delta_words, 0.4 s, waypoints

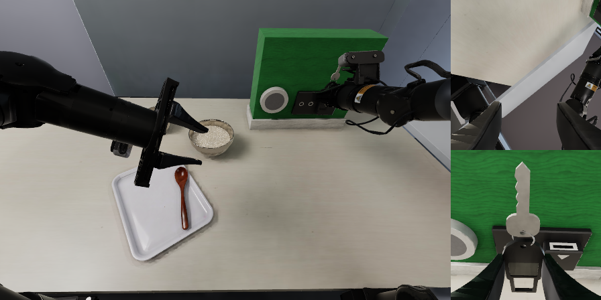R 294 260 480, -5 39 92, 100 1 5, 31. L -47 226 234, 84 52 16, 23 -60 77, 47. Camera 459, 1 71 70, 100 -2 0

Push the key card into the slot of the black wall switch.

R right 34 up 5 away 45 tipaway 2 cw 1 tipright 6 close 31 L right 0 open 1
